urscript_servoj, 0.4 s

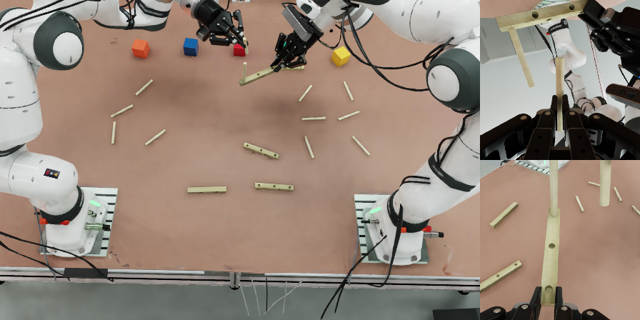R joints 28 11 -1 -116 50 115 -120, 427 -119 243, -34 61 -71, 87 49 0, 17. L joints -9 38 -24 -86 -65 89 -44, 426 -10 349, -67 -73 -11, 69 -67 27, 8. Camera -315 0 1169, 40 -1 -91, 2 -100 2
servoj([0.4945, 0.1892, -0.0216, -2.0316, 0.8765, 2.0004, -2.0886]) # right
rq_move(206) # right
servoj([-0.1607, 0.6631, -0.4195, -1.4963, -1.1394, 1.5491, -0.7612]) # left
rq_move(232) # left

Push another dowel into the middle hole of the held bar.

rq_move(254) # right
servoj([-0.1945, 0.6191, -0.4549, -1.6053, -1.2074, 1.6749, -0.7531]) # left
rq_move(255) # left
